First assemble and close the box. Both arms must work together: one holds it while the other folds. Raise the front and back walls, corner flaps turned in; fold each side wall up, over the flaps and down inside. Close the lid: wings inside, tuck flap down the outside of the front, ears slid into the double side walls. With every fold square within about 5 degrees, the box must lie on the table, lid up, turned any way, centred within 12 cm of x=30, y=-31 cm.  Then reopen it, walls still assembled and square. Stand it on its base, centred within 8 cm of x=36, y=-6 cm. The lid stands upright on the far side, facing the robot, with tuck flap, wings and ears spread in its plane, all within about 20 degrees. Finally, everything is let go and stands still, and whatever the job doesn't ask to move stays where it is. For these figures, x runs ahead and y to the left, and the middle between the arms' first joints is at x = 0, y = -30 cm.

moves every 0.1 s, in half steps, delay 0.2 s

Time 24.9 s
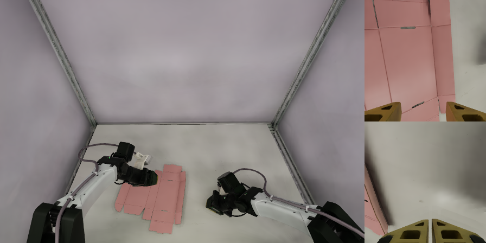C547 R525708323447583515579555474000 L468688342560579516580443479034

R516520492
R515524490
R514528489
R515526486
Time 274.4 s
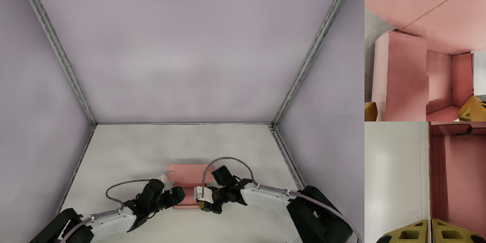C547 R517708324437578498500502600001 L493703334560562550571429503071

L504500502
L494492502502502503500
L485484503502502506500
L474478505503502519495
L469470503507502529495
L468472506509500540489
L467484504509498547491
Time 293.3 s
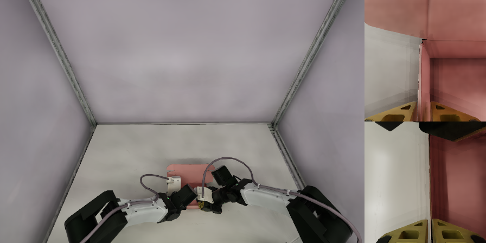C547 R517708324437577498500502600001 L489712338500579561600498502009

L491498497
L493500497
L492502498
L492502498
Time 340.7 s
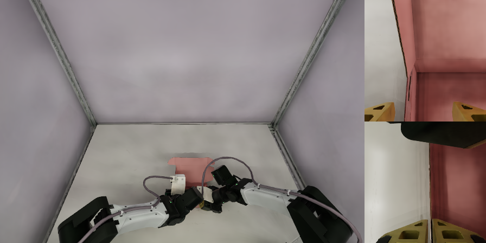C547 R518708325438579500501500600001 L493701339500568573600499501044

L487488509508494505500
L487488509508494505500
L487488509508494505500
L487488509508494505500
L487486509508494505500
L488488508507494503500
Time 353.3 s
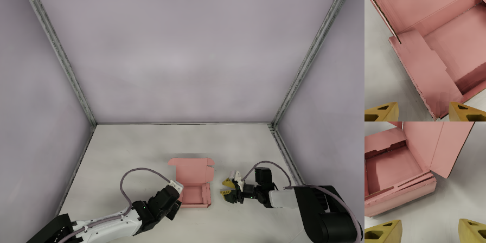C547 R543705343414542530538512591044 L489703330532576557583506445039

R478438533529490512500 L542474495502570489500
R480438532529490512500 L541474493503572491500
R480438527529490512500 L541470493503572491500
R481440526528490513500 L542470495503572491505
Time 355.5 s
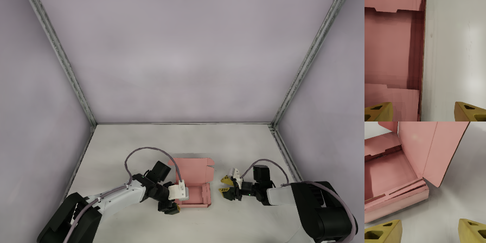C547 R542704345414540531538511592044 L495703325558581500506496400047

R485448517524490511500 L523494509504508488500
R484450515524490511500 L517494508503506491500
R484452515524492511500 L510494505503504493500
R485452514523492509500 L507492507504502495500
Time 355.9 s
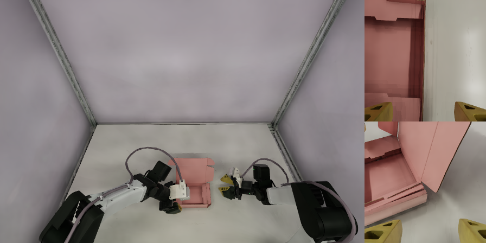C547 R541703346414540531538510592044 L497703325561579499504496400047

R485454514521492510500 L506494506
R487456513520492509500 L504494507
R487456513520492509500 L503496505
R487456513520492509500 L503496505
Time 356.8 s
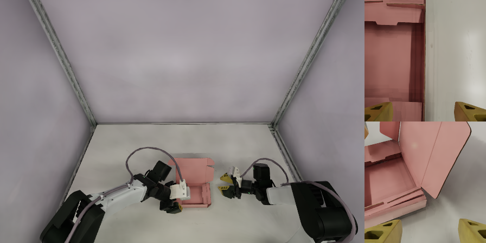C547 R541702347413537531537508593044 L498703326562578499502497400047

R490464511516494506500 L502496503
R490464511516494506500 L502496503
R490466511516494506500 L502496503
R492466510516494506500 L502496503
R492466510516494506500 L502496503
R493464497516494506480 L503478505502500499473
R495462482516494506480 L503460508502500499473
R491476470514482507481 L495460515501500483480
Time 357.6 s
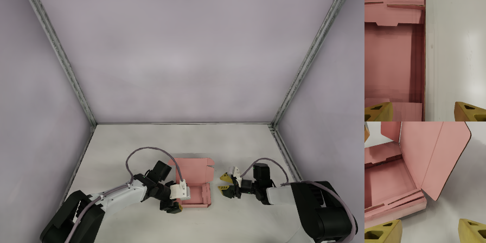C547 R540701347412537531536508593039 L498702326563578499502497400041

R484492460514468507492 L487466518500500467494
R479510456513458509489 L479476518499500453492
R479520456510452508492 L480478520502502447495
R477522457511450510487 L489472519505504442494
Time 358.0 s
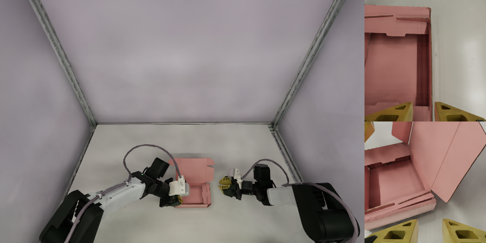C547 R540701343410535526530507595015 L497700328569572499502496400014

R477520453511448510491 L495470522508506438500
R482508457509460511500 L499480513506506454500
R485502462506474510500 L495484515504506455495
R488496470505486511500 L492480517504504450495
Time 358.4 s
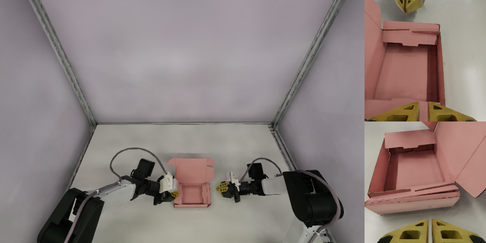C547 R537707340407535507509505599000 L494698332585552501503496400005

R485496481505490511500 L491492513501502461500
R486500485502494511500 L494502506498502475500
R488498489504494509500 L501496502500502486500
R489498490504496509500 L500500500499502491500
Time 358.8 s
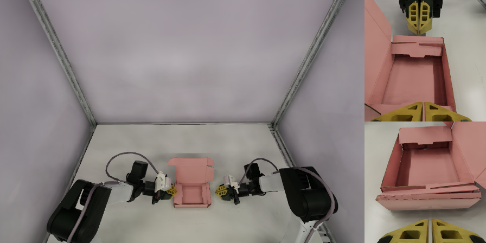C547 R536709337406535500502504600000 L493698335594535500501498400000

R489500490502496511500 L498512497
R489500490502496511500 L496518493493498497500
R490498488499496510500 L496524493493498500500
R492494488499498510500 L496524493493498500500
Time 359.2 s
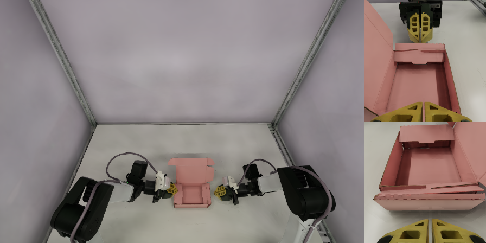C547 R535710338406534500501503600000 L493698335595530500500501400000

R494492487499498510500 L495518496493498500500
R494492487498498508500 L494514494493498500500
R494492487498496508500 L494508494493498500500
R494492487499496510500 L495508492493498500500
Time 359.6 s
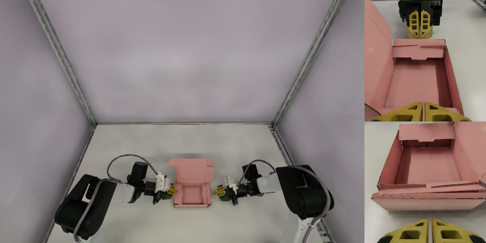C547 R535711338406534500501502600000 L493700335595530500500501400000

R494490487501496509500 L495508492493498500500
R495490489501496509500 L495508492493498500500
R494490487501496509500 L496508493491498501500
R495490489501496509500 L496508493491498501500
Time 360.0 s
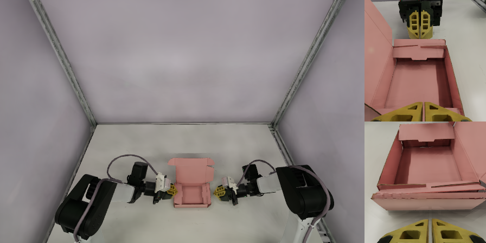C547 R535711338406534500501503600000 L493700335595530500500501400000

R495490489501496509500 L494508494491498501500
R495490489501496509500 L494508494491498501500
R494490490501496509500 L494508494491498501500
R494490490501496509500 L495508492491498501500
R494490490501496509500 L496508493491498501500
R494490490501496509500 L496508493491498501500
R494490490501496509500 L494508494491498501500
R496492491500498507500 L494508494491498501500
R496494491500498507500 L494508494491498501500
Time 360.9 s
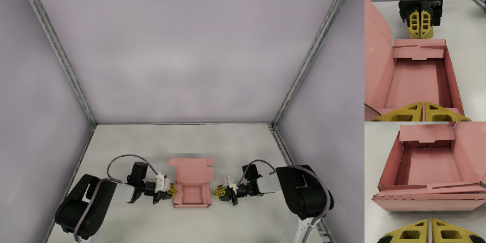C547 R535710337406534500501503600000 L493700335595530500500501400000

R496494491500498507500 L496508493491498501500
R496494491500498507500 L494508494491498501500
R498494489499498506500 L496508493491498501500
R498496489499498506500 L495508492491498501500
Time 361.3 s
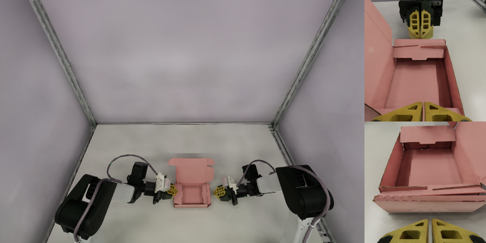C547 R534710337406533500501502600000 L493700335595530500500501400000

R498496489499498506500 L496508491491498501500
R498496489499498506500 L495508492491498501500
R498496489499498506500 L496508493491498501500
R498494489499498506500 L496508493493498500500
R498494489499498506500 L496508493493498500500
R496494491499498506500 L496508493493498500500
R496494491499498506500 L497506495493498500500
R496494491499498506500 L497506495493498500500
R496494491499498506500 L496512493493500500500
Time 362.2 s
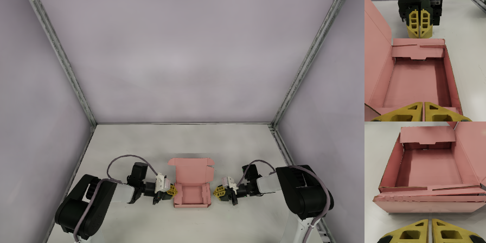C547 R534710337406533500501502600000 L493700335595530500500500400000

R498494489499498506500 L494516494494500502500
R498494489499498506500 L494520494
R498496489499498506500 L494518494
R496494491499498506500 L495516496
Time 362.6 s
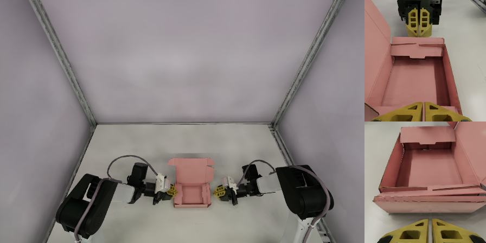C547 R534710337406533500501502600000 L493701335595530499500499400000

R497494492499498506500 L495514496
R496494491499498506500 L496514498
R497494492499498506500 L498512497
R497494492499498506500 L498512497
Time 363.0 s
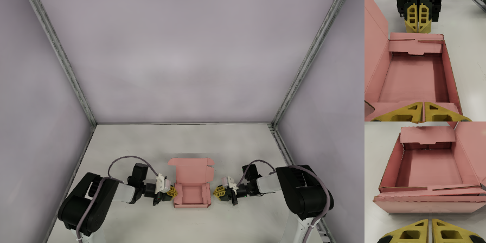C547 R534710337406533500501502600000 L493703335595531499500498400000

R497494492499498506500 L498512497
R497494492500498507500 L498512497
R497494492500498507500 L497514495
R497496492 L497514495
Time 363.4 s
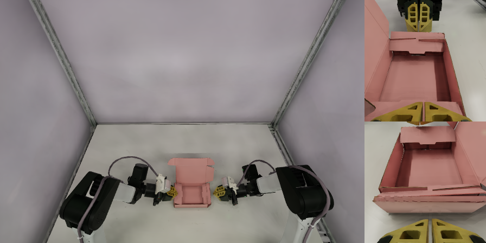C547 R534710337405533500500502600000 L493703335595530499500498400000

R499498491 L494516494494496502500
R499500491 L494514494494496502500
R499500491 L494512494495496503500
R499500491 L495512496495498503500
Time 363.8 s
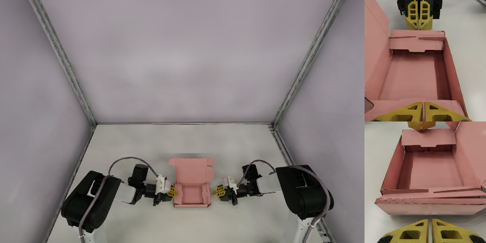C547 R534710337405532499500502600000 L493704335595530499500499400000

R499500491 L495510496495498503500
R500498493 L495510496494496502500
R500498496 L495510496494496502500
L495510496495496503500
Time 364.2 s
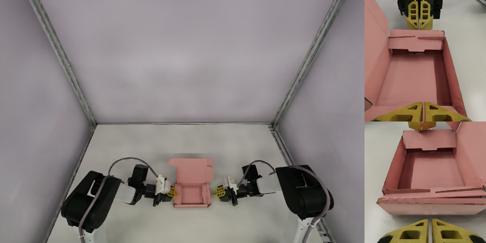C547 R534710337405531499500503600000 L493704335595530499500499400000

L496510498495498503500
L496510498495498503500
L496510498495496503500
L496510498494496502500
L494510499494496502500
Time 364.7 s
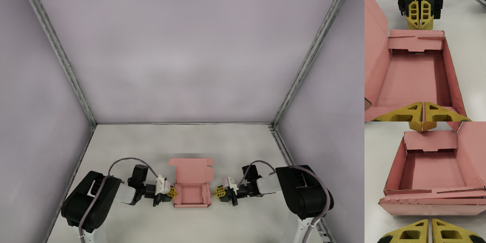C547 R534710336405531499500503600000 L493704335595530499500499400000

L494510499495496503500
L495510496495498503500
L495510496495498503500
L495510496492496503500
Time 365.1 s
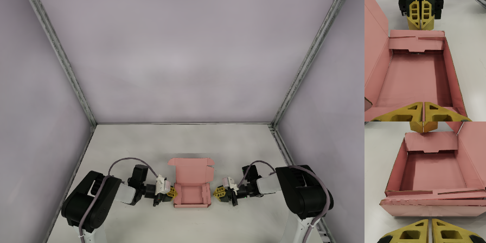C547 R534709336405530499499503600000 L493704335595530500500499400000

L495510496492496503500
L495510496493498504500
L495510496495498503500
L495510496495498503500
L495510496495496503500
L495510496495498503500
L495510496493496504500
L493510497493496504500
L493510497495496503500
L493514497493496504500
L495518496493496504500
L495520496492496505500
L495522496492496505500
L493522497492494505500
L493520497493494507500
L493520497493494507500
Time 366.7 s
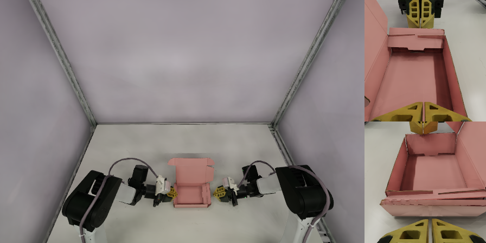C547 R534709336405530499499503600000 L493705335595530499500498400000

L492522495491494508500
L492522495491494508500
L492522495491494508500
L492522495491494508500
L492522495491494508500
L492522495491494508500
L492522495491494508500
L492520495491494508500
L493520497493494507500
L493520497493494507500
L493520497493494507500
L492520495490494506500
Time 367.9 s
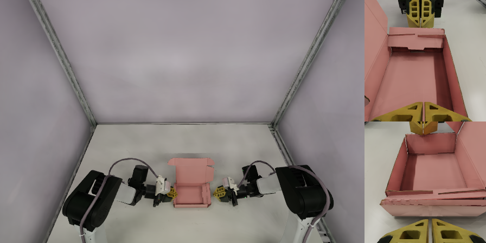C547 R534709336405530499499503600000 L493705335595530499500499400000

L500500500500500500500
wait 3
R494502499
R487502499
R483502499
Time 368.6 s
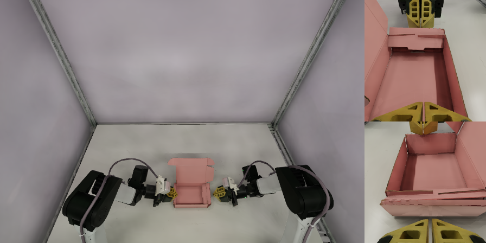C547 R534709336405530499499503600000 L493705335595530500500499400000

R481500500
R481500503
R482502505
R480500506
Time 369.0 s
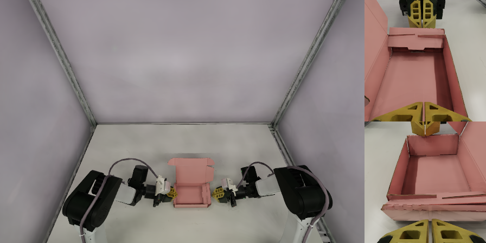C547 R532710335404529498499503600000 L493705335595530500500499400000

R480502506
R483502506
R484502508501504494500
R487504509501504494500
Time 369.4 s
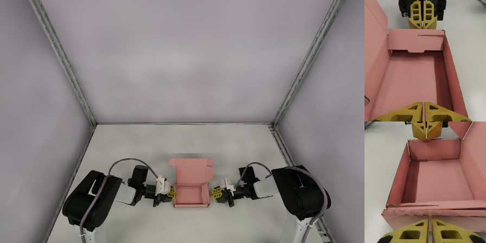C547 R530709335404528497498503600000 L493705335595530500500499400000

R489504509501504494500
R492504510503504493500
R494506509503504493500
R494506509503504493500
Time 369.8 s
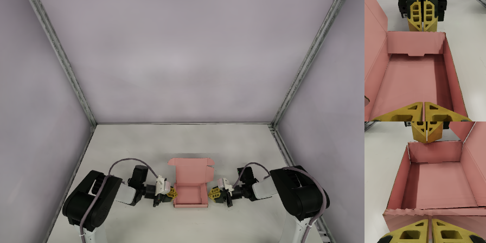C547 R528709335404528497498504600000 L493705335595530500500499400000

R494506506503502493500
R494504506503502493500
R494504506503502493500
R494504506503502493500
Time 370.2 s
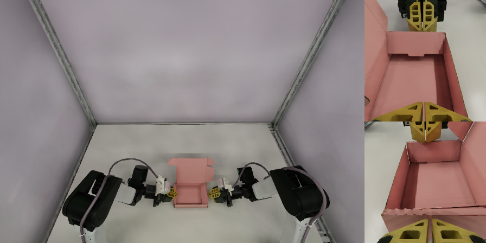C547 R528709335404528498499504600000 L493705335595530500500499400000

R494504506504502495500
R494504506503502493500
R494504506503502493500
R494504506503502493500
R494504506503502493500
R494504506503502493500
R494502506
R497500507
R499496506
R499494506
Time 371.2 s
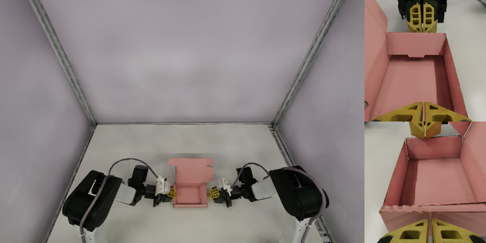C547 R527710335405530498499504600000 L493705335595530500500499400000

R499494506
R499492506
R499492506
R499492506
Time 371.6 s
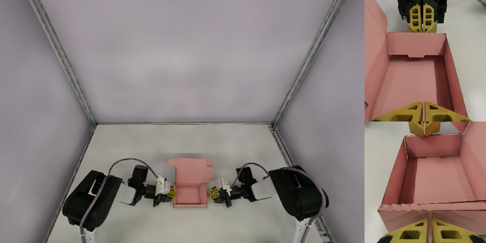C547 R527711335405532499500504600000 L493705335595530500500499400000

R499492506
R499492506
R499492506
R499492506
R499492506
R499492506
R510488505 L501496502502500499500
R520482506 L501490502503502498500
R520462506 L504486502504502495500
R518442503 L504482502506504494500
R510434501 L505478504507504493500
R502436496 L508474505508506490500
R487464494493500504500 L508462505508506490500
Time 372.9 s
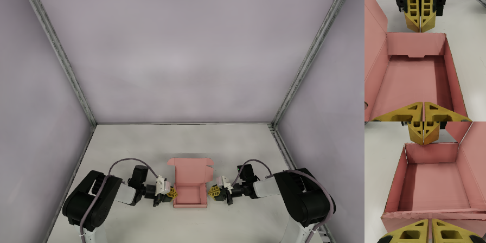C547 R528705336405532499499501600000 L493705335595530500500499400000

R476488492489500502500 L507454503509506492500
R470502493489500502500 L507448503509506492500
R478506495493502500500 L508446505511506491500
R493514500494504499500 L501446502507502493500
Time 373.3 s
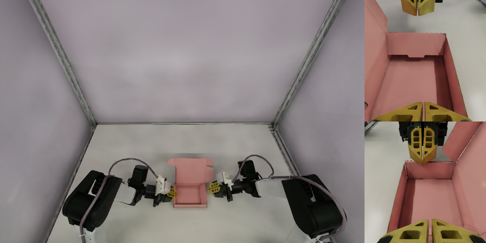C547 R525698336405530499499500600000 L493705334595530499500498400000

R502522499493506497500 L500446500504500495500
R505526497493504497500 L496446498503498498500
R506528494492504498500 L497454495502500499500
R505532492491502497500 L498466497
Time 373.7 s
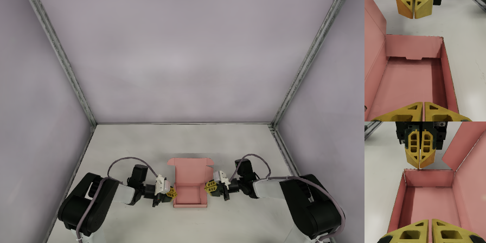C547 R523697337404529499499499600000 L493703334595531499500496400000

R505536490491502497500 L501474497
R505536490491502497500 L503474501507502493500
R505532490491502497500 L503472505510502494500
R506530491491502497500 L503474505512502492500
